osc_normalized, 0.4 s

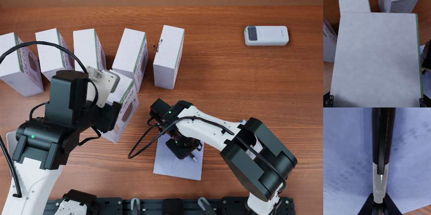R 181 -54 17, -19 -16 -97, 64 -77 0, 10. L 262 160 265, 54 -28 -79, -45 -89 1, 61. Camera 33 26 911, 31 0 -95, -1 -100 -1

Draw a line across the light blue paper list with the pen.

[0.012, -0.001, 0.226, -0.010, -0.021, 0.014, 0.99, 0.000, 0.000, 0.000, 0.000, 0.000, 0.000, 0.59]
